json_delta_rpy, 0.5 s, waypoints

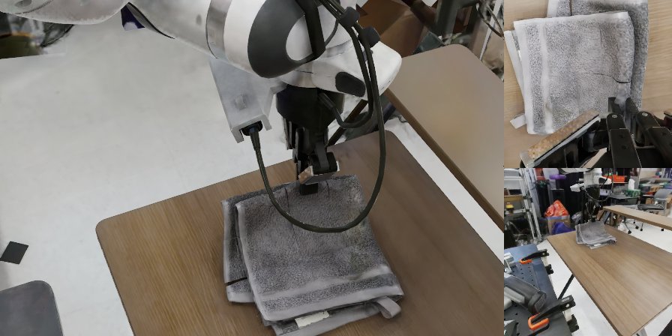R 645 286 97, -1 -6 -100, 10 99 -6, 10. Camera 394 -243 734, 22 65 -72, 95 -33 0

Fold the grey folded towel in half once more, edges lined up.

{"arm": {"position": {"x": -1.2, "y": -16.3, "z": 13.4}, "rotation": {"roll": 4.9, "pitch": -0.3, "yaw": -0.1}, "grip": 0.00}}
